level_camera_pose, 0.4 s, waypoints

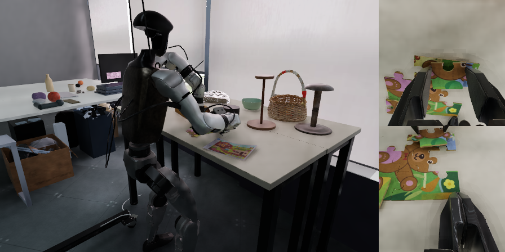R 124 389 1045, -32 54 78, 91 -4 40, 0. L 42 379 1137, -1 100 -3, 82 3 57, 39. Camera 400, 0 33 94, 100 0 0
R531597511468554578591496540000 L510595534499600497582503557039

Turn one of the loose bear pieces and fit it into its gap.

L511589533499600498568502573036
